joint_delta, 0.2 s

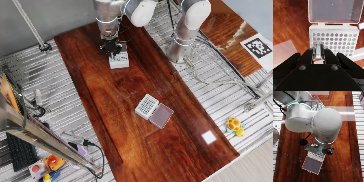R joints -16 -13 11 138 -4 60 109, 410 -134 75, 0 0 -100, -94 34 0, 9. Camera 633 541 1001, -23 -39 -89, -88 48 2

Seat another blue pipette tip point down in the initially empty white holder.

R501498500500499502502513
